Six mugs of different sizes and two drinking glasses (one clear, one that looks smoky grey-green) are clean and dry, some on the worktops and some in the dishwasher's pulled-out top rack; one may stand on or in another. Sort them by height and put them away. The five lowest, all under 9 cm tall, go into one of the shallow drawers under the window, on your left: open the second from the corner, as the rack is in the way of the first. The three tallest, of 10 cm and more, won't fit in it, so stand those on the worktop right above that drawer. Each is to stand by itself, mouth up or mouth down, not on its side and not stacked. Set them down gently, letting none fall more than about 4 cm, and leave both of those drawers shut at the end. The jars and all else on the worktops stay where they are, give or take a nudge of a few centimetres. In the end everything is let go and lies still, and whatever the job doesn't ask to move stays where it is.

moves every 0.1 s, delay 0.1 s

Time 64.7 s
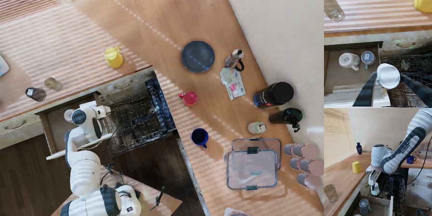C582 R396836280495599516595499531065e436705180

R463519450501486501490e494497489
R482510471501492500490e498498493
R496502491500497500490e500499497
R501499501
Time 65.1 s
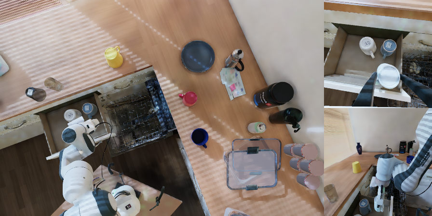C582 R381843262492598515588500548065e433704176

R502499501
hold
hold
R500511499
R500522499
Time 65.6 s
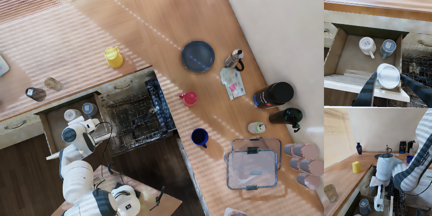C582 R382843262492599515588500548065e433704176

R499530500
R500529501
R500526501
R500526501
